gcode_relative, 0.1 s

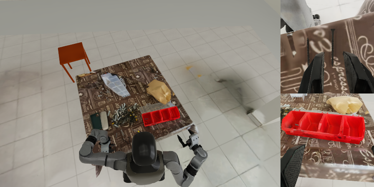R 166 -281 156, 89 37 -28, 37 -93 -4, 82. L 105 249 58, -34 -3 -94, -9 100 0, 22. Camera -95 29 1126, 53 -3 -85, -6 -100 0

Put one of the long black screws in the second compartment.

T2 G91 G1 X-4.0 Y-0.1 Z-8.6 A-0.1 B0.0 C-0.4 S23.2
